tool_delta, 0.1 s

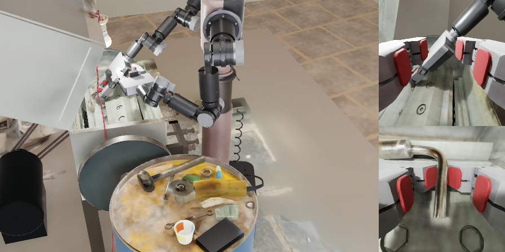R -486 1404 2074, -62 77 -12, -25 -5 97, 14. L -306 1183 1983, -36 17 92, 93 0 37, 57. Base. Head 14 58. Camera 1378, 0 61 79, 100 0 0

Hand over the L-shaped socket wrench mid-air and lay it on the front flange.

R504501495499500499499 L500500500500500500499 B500500500 E500500
